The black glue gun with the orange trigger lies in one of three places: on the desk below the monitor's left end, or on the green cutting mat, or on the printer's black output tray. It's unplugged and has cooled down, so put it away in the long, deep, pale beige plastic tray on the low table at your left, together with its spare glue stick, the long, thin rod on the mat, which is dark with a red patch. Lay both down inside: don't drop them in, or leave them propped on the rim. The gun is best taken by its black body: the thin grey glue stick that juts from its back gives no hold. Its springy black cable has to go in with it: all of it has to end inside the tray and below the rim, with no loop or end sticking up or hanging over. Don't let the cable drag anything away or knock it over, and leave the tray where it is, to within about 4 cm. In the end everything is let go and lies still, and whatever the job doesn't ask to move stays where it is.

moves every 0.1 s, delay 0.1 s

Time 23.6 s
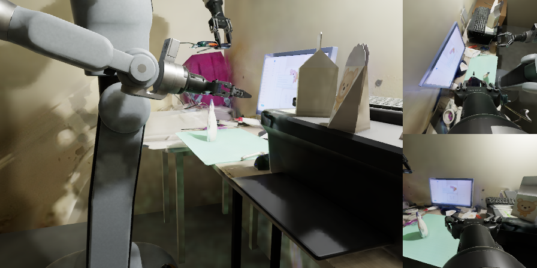C513 R525518458587521544545499411102e382469389 L514478565524591467416502445047e415379606

L464502554500490500490e449507500
L463503554500490500490e455502493
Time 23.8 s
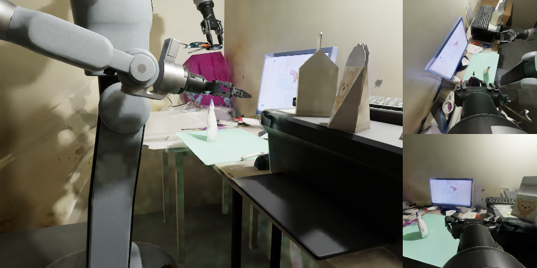C513 R525518458587521544545499411102e382469389 L507479577527591468421502439047e404381607

L463503556500491501490
L464503555499490500490
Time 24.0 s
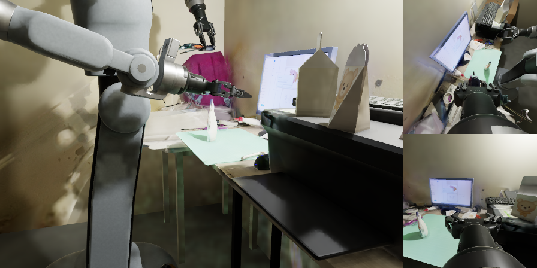C513 R525518458587521544545499411102e382469389 L499479588528591470424501435047e395382605

L465504557500489500490
L464505556500490500490
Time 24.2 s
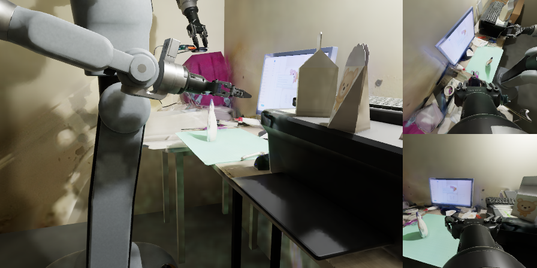C513 R525518458587521544545499411102e382469389 L492480599530591471429501429047e388382603

L466507554501490500490
L468510552501490500490
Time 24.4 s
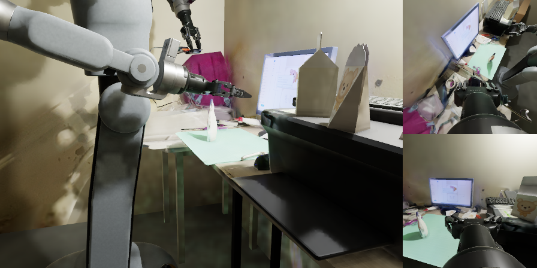C513 R525518458587521544545499411102e382469389 L485482610532591474434502425047e384383602

L472517544500492500490
L475523539500493501490
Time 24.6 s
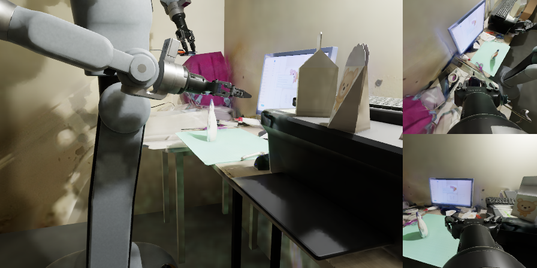C513 R525518458587521544545499411102e382469389 L481484617533591475438502422047e382383601

L483532528500495501490
L488538520501497500490
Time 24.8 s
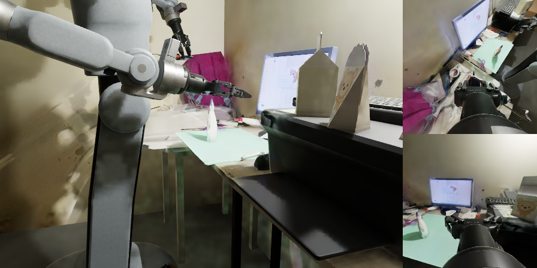C513 R525518458587521544545499411102e382469389 L476491626534591477442502419047e382385602

L493547509
L496552503
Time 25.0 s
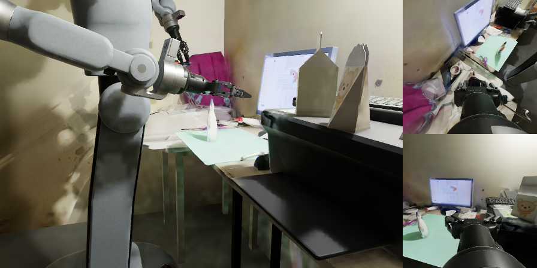C513 R525518458587521544545499411102e382469389 L475497628535591478442502418047e382387604

L499554498499498501490
L499554498
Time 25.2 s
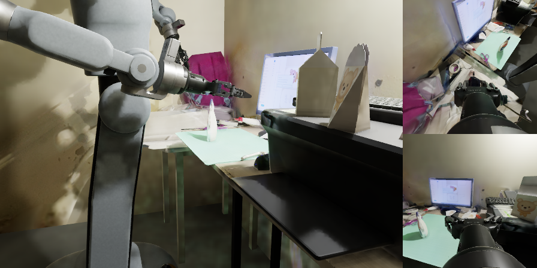C513 R525518458587521544545499411102e382469389 L475508628535591478443502418047e384392608

L500553497500497501490
L501552496500497500490
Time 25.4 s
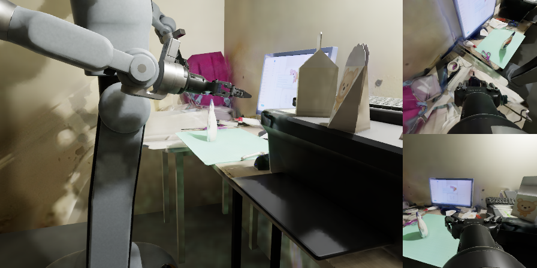C513 R525518458587521544545499411102e382469389 L475519628535591479444502417047e386397611

L502551495500496500490
L501551495499495501490
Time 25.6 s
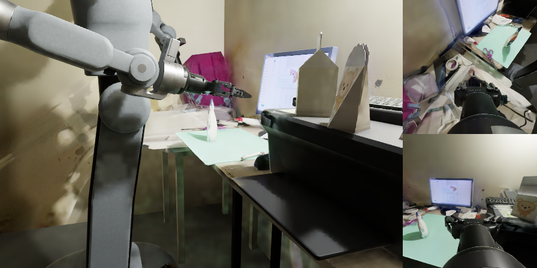C513 R525518458587521544545499411102e382469389 L476532627537591480447503415047e388404615

L501550496499495501490
L501550498500495501490
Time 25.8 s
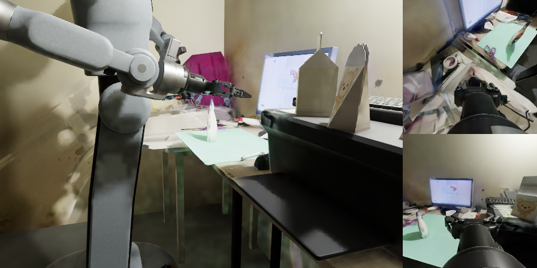C513 R525518458587521544545499411102e382469389 L477542625537591480450502413047e390411618

L500549500501494501490
L500548501500494501490
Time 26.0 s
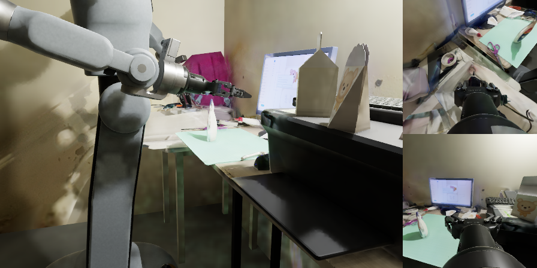C513 R525518458587521544545499411102e382469389 L478552625538591482454502411047e392418620

L498546504500493501490
L498545507501492500490
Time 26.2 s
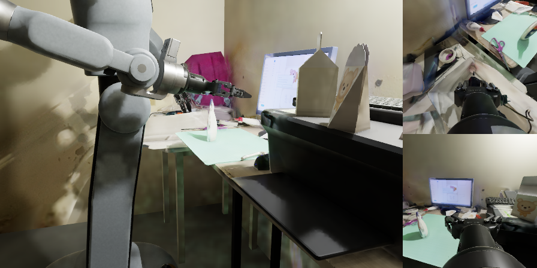C513 R525518458587521544545499411102e382469389 L478560625538591483457501410047e393424621

L497540507501493501490
L497536505500494501490
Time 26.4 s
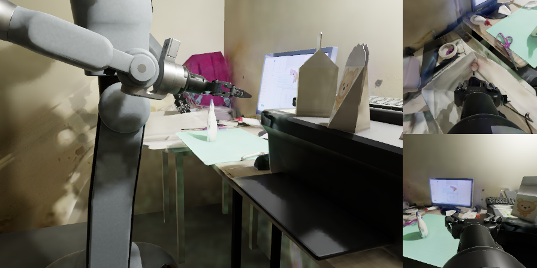C513 R525518458587521544545499411102e382469389 L478570626539591486463501407047e394432622

L498526505500496500490
L497519503
